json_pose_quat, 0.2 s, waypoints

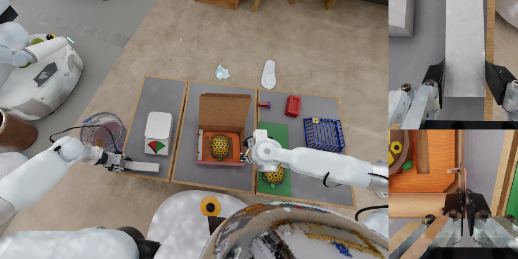R 342 -139 310, 14 1 -99, 8 -100 0, 5. L 239 406 283, 2 -53 -85, -100 -5 1, 40. Camera 129 67 1183, 36 6 -93, 14 -99 -1
{"right": {"position": [0.342, -0.139, 0.310], "rotation": [0.004, -0.997, -0.042, -0.070], "gripper": 0.005}, "left": {"position": [0.239, 0.406, 0.283], "rotation": [0.192, 0.697, -0.661, 0.199], "gripper": 0.040}}

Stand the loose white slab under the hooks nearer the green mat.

{"right": {"gripper": 0.000}, "left": {"position": [0.241, 0.406, 0.284], "rotation": [0.190, 0.697, -0.662, 0.201], "gripper": 0.027}}
